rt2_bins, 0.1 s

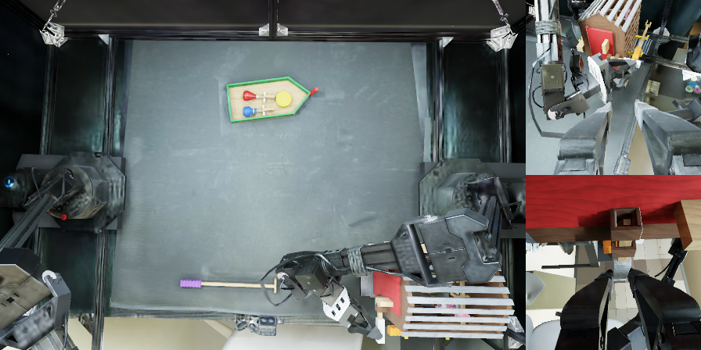R -274 -220 168, -55 -84 0, 0 -1 100, 13. L -310 -22 317, 33 -85 -42, -93 -36 1, 23. Camera -6 -1 870, 7 2 -100, 2 -100 -2

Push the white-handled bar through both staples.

0 129 128 128 128 128 128 255 128 128 128 128 128 128 164
